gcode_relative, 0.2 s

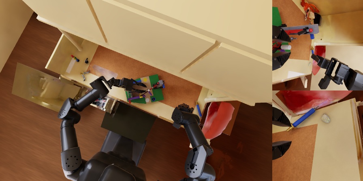R 556 -338 84, 33 -48 -81, 13 88 -46, 33. L 550 34 169, 20 -94 -27, -98 -21 0, 22. Camera 413 46 1126, 11 4 -99, 38 -93 0

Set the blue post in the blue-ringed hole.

T1 G91 G1 X0.3 Y-12.0 Z-2.9 A-2.6 B1.5 C3.9 S34.4
T2 G91 G1 X0.0 Y0.0 Z0.0 A0.0 B0.0 C0.0 S23.0
